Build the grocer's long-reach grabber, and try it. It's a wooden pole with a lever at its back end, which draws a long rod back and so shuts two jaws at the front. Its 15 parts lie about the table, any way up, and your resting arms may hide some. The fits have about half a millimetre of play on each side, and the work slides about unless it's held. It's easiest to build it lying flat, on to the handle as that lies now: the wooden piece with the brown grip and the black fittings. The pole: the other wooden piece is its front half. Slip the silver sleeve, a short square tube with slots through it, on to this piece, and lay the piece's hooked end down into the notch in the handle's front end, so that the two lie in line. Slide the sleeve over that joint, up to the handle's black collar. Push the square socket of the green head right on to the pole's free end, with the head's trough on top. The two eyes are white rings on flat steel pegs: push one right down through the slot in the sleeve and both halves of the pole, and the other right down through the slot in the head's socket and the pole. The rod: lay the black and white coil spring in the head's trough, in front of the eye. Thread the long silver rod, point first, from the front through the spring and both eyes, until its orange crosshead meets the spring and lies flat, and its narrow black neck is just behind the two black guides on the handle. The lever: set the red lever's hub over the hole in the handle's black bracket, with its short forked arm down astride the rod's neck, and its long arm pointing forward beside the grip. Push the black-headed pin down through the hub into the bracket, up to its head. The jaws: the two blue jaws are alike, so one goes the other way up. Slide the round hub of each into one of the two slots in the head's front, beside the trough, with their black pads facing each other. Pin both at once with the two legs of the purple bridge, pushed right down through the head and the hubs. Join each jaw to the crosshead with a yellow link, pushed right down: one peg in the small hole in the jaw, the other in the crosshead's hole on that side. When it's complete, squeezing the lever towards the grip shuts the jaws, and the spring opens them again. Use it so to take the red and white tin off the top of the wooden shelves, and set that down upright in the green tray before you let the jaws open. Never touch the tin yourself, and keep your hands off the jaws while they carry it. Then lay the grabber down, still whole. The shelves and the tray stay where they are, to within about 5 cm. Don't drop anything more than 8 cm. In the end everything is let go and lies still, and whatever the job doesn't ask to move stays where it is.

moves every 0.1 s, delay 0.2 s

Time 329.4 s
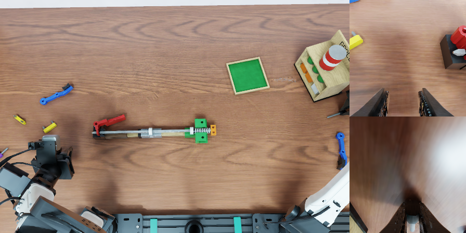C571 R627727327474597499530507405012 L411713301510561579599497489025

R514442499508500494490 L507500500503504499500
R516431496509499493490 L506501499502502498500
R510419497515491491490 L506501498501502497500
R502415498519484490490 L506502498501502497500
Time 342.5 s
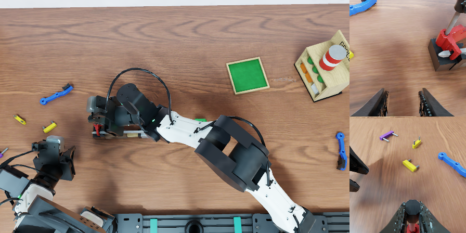C571 R430703320406534506506498600012 L413712301515557581599498483025

R501510501
R500507501
R500507501
R500507501
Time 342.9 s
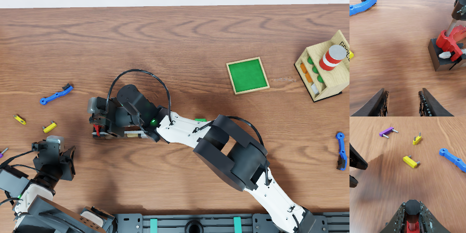C571 R430706320407536505505499600012 L413712301515557581599498483025

R500506501
R500507501
R500508501
R500507501
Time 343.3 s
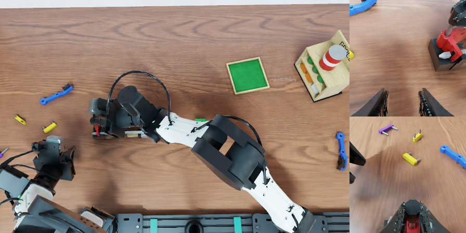C571 R430708320407536505505499600012 L413712301515557581599498483025

R500508501
R500509501
R500508501
R500509501499501501500
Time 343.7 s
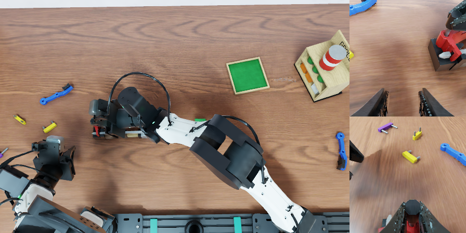C571 R430710320407535506505499600012 L413712301515557581599498483025

R500509501
R500508501
R501507500
R500506500
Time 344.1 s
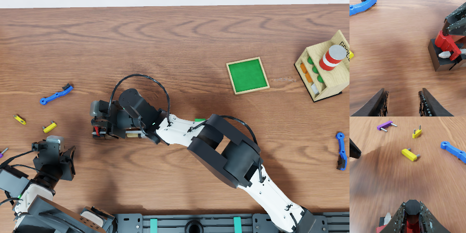C571 R430712320406535506505498600012 L413712301515557581599498483025

R501504501
R501504501
R501502501
R500502500
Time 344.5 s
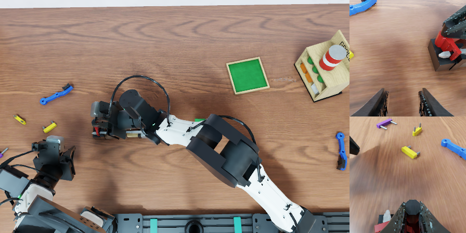C571 R430713320406535506505498600012 L413712301515557581599498483025

R501502500
R501502500
R501502500
R501502500
R501502500
R501502500
R501502500
R501502500
R501502500
R501503500
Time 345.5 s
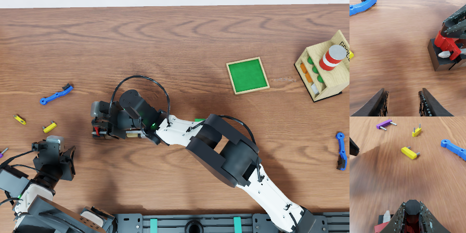C571 R429713320406534506506499600012 L413712301515557581599498483025

R501502500
R501503500
R501502500
R501503499
R501503499
R501502500
R501503500
R501503500
R501503500
R501503500
R501503499
R501503500
R501503500
R501504500
R501504500
R501504499
R501504499
R502504500
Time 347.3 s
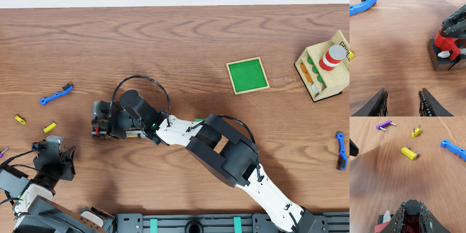C571 R429713320406534506506499600012 L413712301515557581599498483025

R502504500
R501504499
R501504499
R502504499
R502504500
R502504500
R501504499
R501504499
R501504499
R502504500
R502504500
R501504499
R501504499
R501504500
R502504500
R502504500
R501504499
R501504499
R501504499
R502504500
R502504500
R502504500
R501504499500500499520
R501504499500500499520
R501503499500500499511
R501503500
R501503500
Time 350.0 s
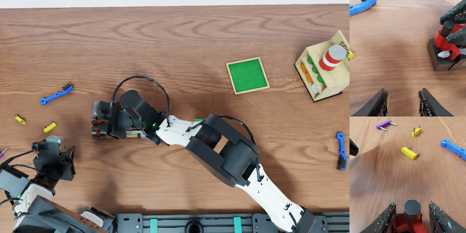C571 R429714320406534506506499600031 L413712301515557581599498483025

R501503500
R503494498500499500500
R505484497501499501500
R511476496501498502500
R517468495501498502500
R530461497501501501522
R540455500502504501522
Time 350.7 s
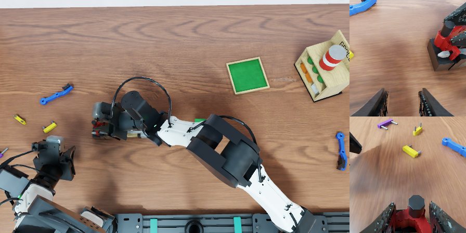C571 R432714318406535505505500600031 L413712301515557581599498483025

R556455501503511498511
R566459500504517494500
R574468500504523491500
R578474503503526489500
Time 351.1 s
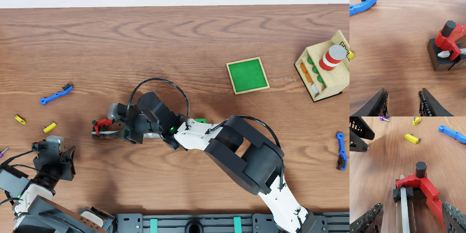C571 R450709315410543511514503599054 L413712301515557581599498483025

R581480505502528488500
R582481507501529488500
R582482506500529488500
R583482506499528488500
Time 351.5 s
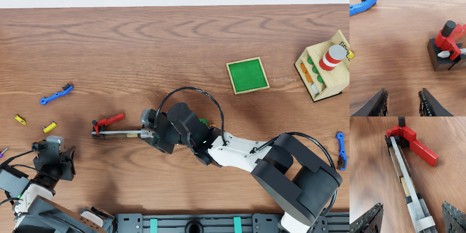C571 R478709311425559531539501592054 L413712301515557581599498483025

R583484505498528489500
R582485504498527489500
R582487502497526490500
R581487501496524490500
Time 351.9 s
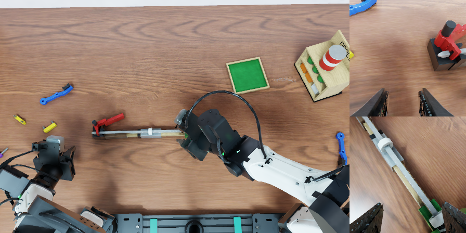C571 R507708309448574543562499578054 L413712301515557581599498483025

R582489499494523491500
R580490498494522492500
R579491496493519492500
R578493495492517492500
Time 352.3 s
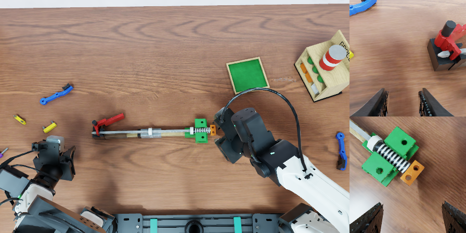C571 R536708306471585544582498557054 L413712301515557581599498483025

R577492495491514493500
R574487498492512495500
R572484502493510497500
R573486502492508497500
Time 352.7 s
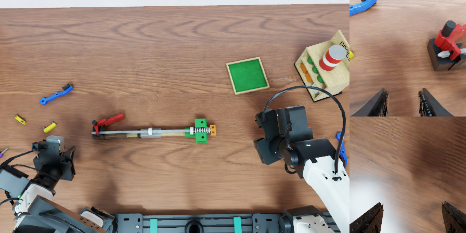C571 R566711300491595530594498533054 L413712301515557581599498483025

R574489500491507498500
R576489500490506499500
R577489500490506500500
R580491499490506500500
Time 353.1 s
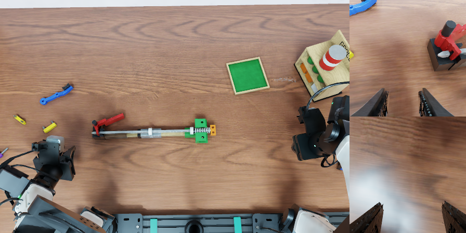C571 R592711297496599514599502513054 L413712301515557581599498483025

R575495498490505500500
R568499497491504500500
R544506498494500500500
R525512500497498499500
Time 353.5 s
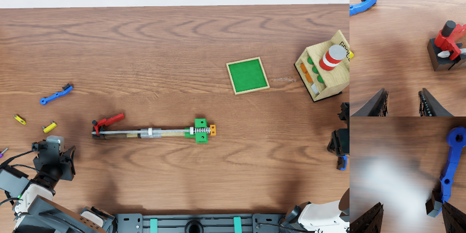C571 R616713294491600499600509500054 L413712301515557581599498483025

R511509502499497498500
R508505503501497498500
R506499502501498498500
R504497501
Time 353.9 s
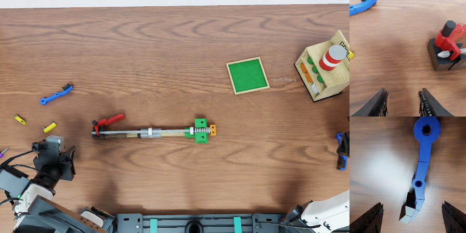C571 R620718293490599494599510499054 L413712301515557581599498483025

R504496501
R503496501
R503496501
R503496501
R503496501
R503496501
R503496501
R503496501
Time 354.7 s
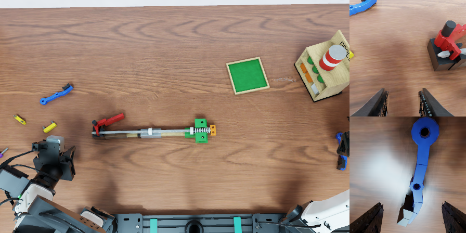C571 R620718294490599494599510500054 L413712301515557581599498483025

R503496501
R503496502
R503496502
R503496502
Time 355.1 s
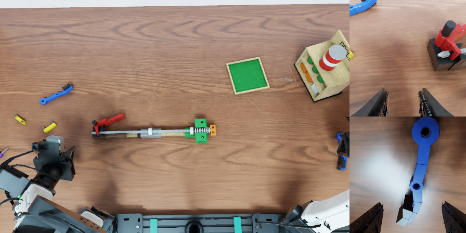C571 R621718293490599494599510501054 L413712301515557581599498483025

R503496502
R503496502
R502497502
R502497502
R502497502
R502496502
R502496502
R502497502
R502497502
R502497502
R502497502
R502500502501500498500
R502505501501500497500
R500510499500500497500
R495513496
R492514493497500500500
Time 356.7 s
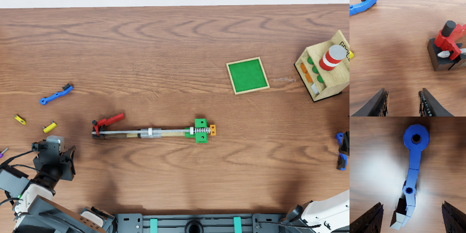C571 R623719295494600497600506502054 L413712301515557581599498483025

R492514494497499500500
R491514494496500501500
R490514494496500502500
R490515494497500502500
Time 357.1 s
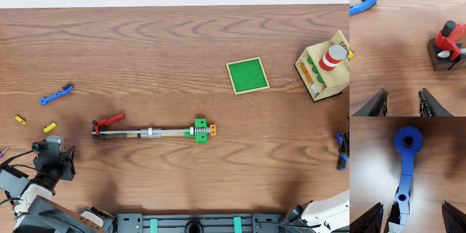C571 R624721295497600497600503502054 L413712301515557581599498483025

R489516493496500503500
R489515493496500504500
R489513494496500504500
R489513494496500504500
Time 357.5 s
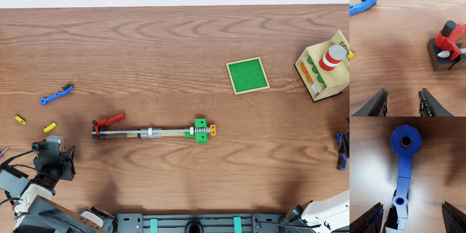C571 R624723295498600497600502502054 L413712301515557581599498483025

R489513493496500504500
R489513493496500504500
R489513493496500504500
R489512493496500504500
R489512493496500504500
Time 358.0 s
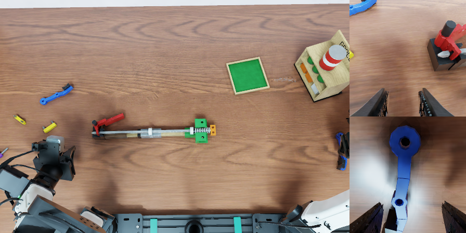C571 R624723295498600498600502502054 L413712301515557581599498483025

R489512493496500504500
R489512493496500504500
R489512494496500504500
R489512494496500504500
R491509495496500503500
R492507496497500503500
R492507497497500503500
R492507497497500503500
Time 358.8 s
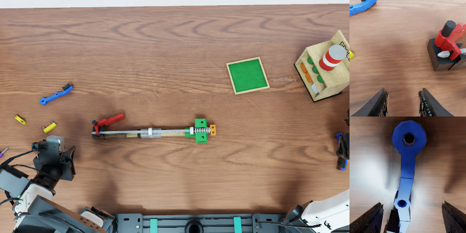C571 R623724294497600496600503502054 L413712301515557581599498483025

R492507497497500503500
R493507497497500502500
R493507497497500502500
R493506497
R493505497
R493505497
R494505497
R494505497
R495504498
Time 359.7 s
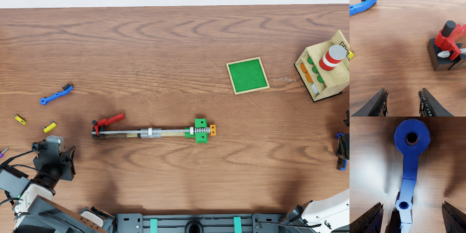C571 R623725294496600495600504502054 L413712301515557581599498483025

R496503498
R496503498
R494505498498501502500
R492507497498501503500
R492507497498501503500
R493505497
R495504498
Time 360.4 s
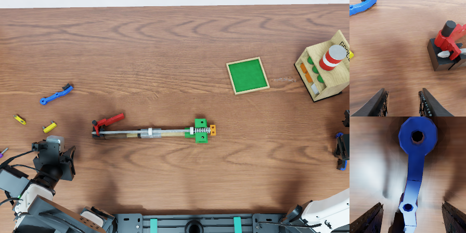C571 R622726293495600494600505501054 L413712301515557581599498483025

R496503499
R496503499
R498501500499500500500
R501499501500499499500
R500499501
R500498501
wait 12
R501499501501500500460
R501499501501500500460
R501499501501500500467
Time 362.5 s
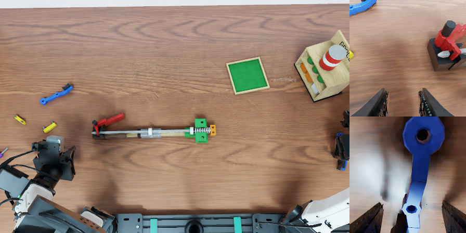C571 R621726293495600494600505501033 L413712301515557581599498483025

R501499500500500500485
R501499500500500500486
R501499501501500500486
R501499501501500500486
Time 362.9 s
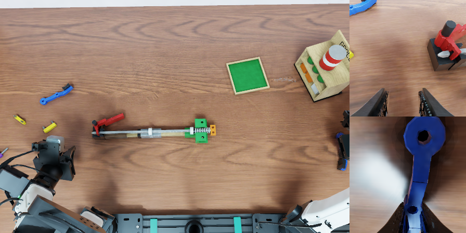C571 R621726293495600494600505501014 L413712301515557581599498483025

R504492504502500498490 L512498501500504500500
R508484508504500497490 L524495501500509500500
R509474509505500496490 L547491501500518501500
R509466509505500496490 L565488502500526502500
R500461510504495496490 L576486502501530503500
R491461511504490497490 L578486501502531502500
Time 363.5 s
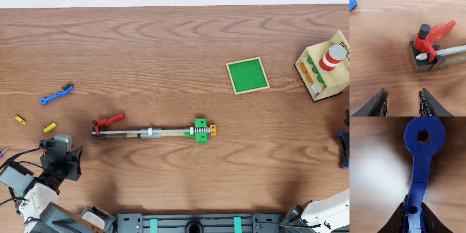C571 R622721294497600496600503501014 L426709301528559576595496468025

R470468519504475497490 L578494499501530500500
R454475526504464497490 L577501498498528499500
R439485530503454498490 L576511497496526498500
R432493527502450498490 L575516497495525498500
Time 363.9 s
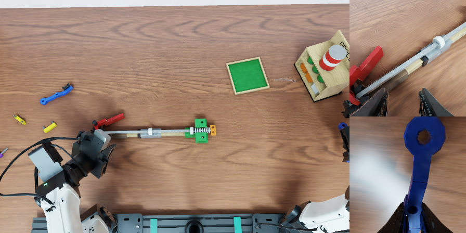C571 R614710300502600499597499524014 L454704303554557562574503432025

R429500523500448499490 L573522495492523498500
R429502522500447498490 L571526493490522499500
R430502523501447498490 L555524493490516500500
R431502526502446498490 L540518496492511501500
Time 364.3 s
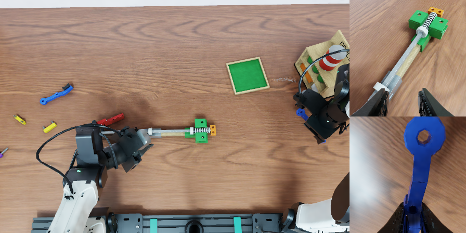C571 R588708312503600503568496573014 L482707303574555540544505411025

R431502529502446498490 L521506504497505500500
R431502534502446497490 L510499508
R433503534502447497490 L504495509
R434504533502447497490 L504495508
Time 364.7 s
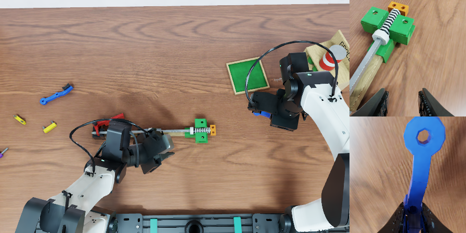C571 R563707321502600507514493599014 L491714300577558527535497406025

R448509524500459498490 L503495508
R461515514498470499490 L503495508
R477522503496484500490 L503495508
R484525498495493500490 L503495508
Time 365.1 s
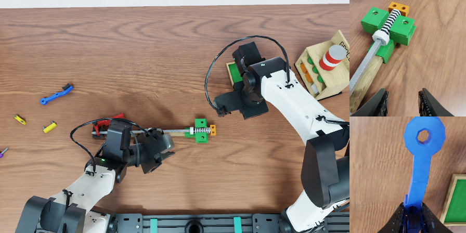C571 R543709328500600509467492594014 L491714300577558527535497406025

R489521497495497501490 L503495508
R492519496495499501490 L503495508
R495515497496500501490 L502496507
R497512497496501501490 L501498504
